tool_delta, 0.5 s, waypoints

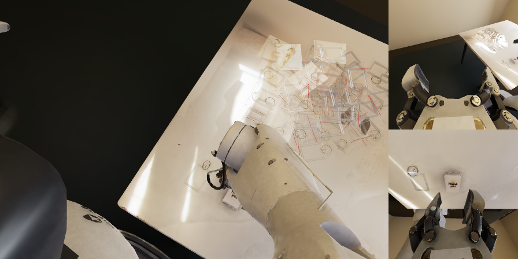R 96 899 238, 0 100 -1, 85 -1 -53, 56. L -397 653 564, 79 28 55, 57 -2 -82, 126. Camera 962, 0 92 40, 100 0 0

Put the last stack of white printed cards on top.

R479498435500501500570
